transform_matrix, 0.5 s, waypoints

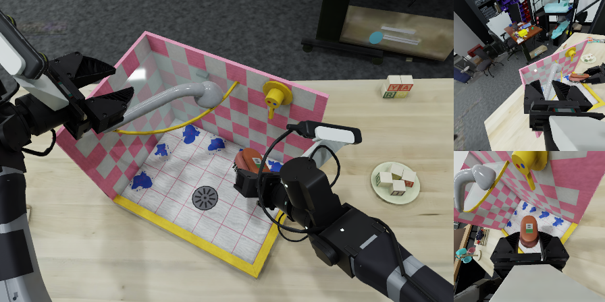R 332 12 176, 67 51 -54, 23 -83 -51, 57. L 388 240 404, 75 -56 -36, -66 -69 -30, 40. Camera 8 7 843, 49 9 -87, 5 -100 -7
right matrix: 0.709 0.225 0.668 0.332 -0.216 -0.833 0.510 0.012 0.671 -0.506 -0.542 0.176; gripper: 0.057
left matrix: 0.075 -0.662 0.746 0.388 -0.461 -0.686 -0.563 0.240 0.884 -0.301 -0.357 0.404; gripper: 0.040

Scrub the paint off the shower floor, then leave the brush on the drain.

right matrix: 0.453 0.202 0.868 0.362 0.011 -0.975 0.221 -0.009 0.891 -0.091 -0.444 0.087; gripper: 0.044
left matrix: 0.437 -0.453 0.777 0.438 -0.342 -0.883 -0.323 0.306 0.832 -0.125 -0.541 0.391
